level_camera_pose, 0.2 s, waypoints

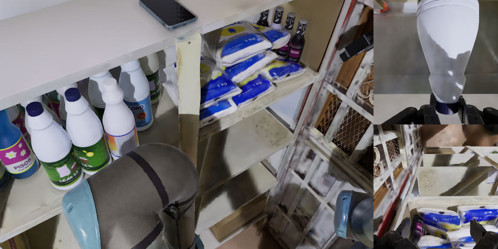R 423 493 691, -25 88 41, -85 0 -53, 87. L -254 787 477, -53 5 84, -84 0 -54, 32. Camera 712, 0 74 67, 100 0 0
R606623423475588541415500447087 L437697369447505584416500446032

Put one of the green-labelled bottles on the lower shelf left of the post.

L434698372447505584415500447000
